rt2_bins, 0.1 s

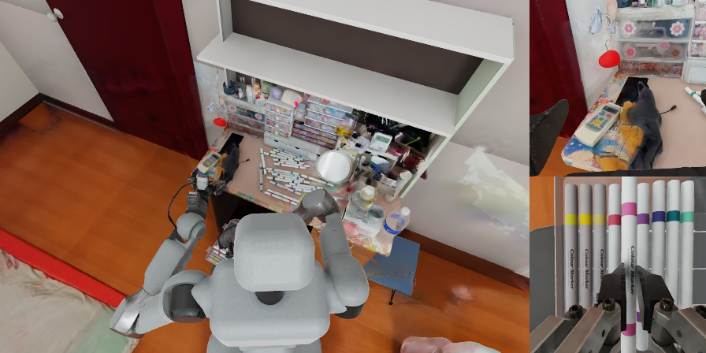R 329 173 -203, 17 29 -94, 86 -51 0, 12. L 545 220 212, 96 -12 -23, -12 -99 0, 100. Camera -182 31 1235, 56 -3 -83, -3 -100 2

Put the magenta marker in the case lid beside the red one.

0 129 128 129 128 127 129 255 128 128 128 128 128 128 0
